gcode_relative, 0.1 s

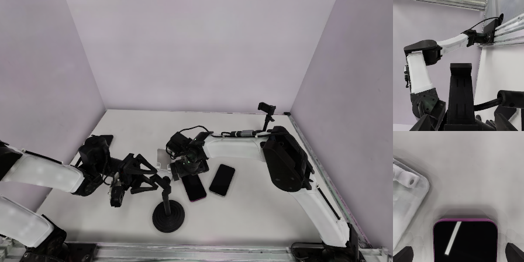R 306 36 32, 33 15 -93, 37 -93 -2, 94. L 154 128 198, -28 -96 -2, -12 6 -99, 63. Camera -171 3 672, 75 0 -66, 1 -100 2

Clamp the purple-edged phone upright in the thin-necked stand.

T1 G91 G1 X-0.4 Y-0.3 Z-0.3
T2 G91 G1 X0.0 Y0.0 Z0.0 A0.0 B0.0 C0.0 S62.5
